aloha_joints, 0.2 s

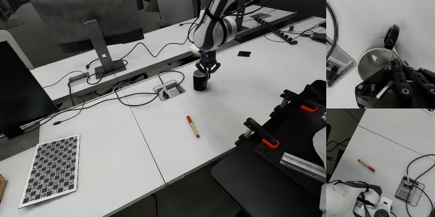R joints -20 54 6 -103 -9 155 -134, 596 -145 79, -2 2 -100, -80 -60 1, 7. Camera 43 448 635, 65 -34 -69, -57 -81 -15
[-0.347, 0.942, 0.098, -1.791, -0.162, 2.703, -2.340, 0.08]

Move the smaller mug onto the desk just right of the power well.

[-0.335, 0.965, 0.085, -1.775, -0.171, 2.734, -2.332, 0.00]
